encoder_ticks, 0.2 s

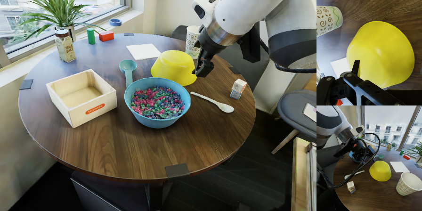R joints 17 -7 -11 -133 -50 138 9, 574 -26 101, 39 -46 -80, -37 72 -59, 88. Camera 419 517 386, 33 -67 -67, -85 -51 10
2243,1964,1921,537,1479,3619,2150,88

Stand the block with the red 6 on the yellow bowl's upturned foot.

2247,1901,1916,536,1620,3536,2124,82
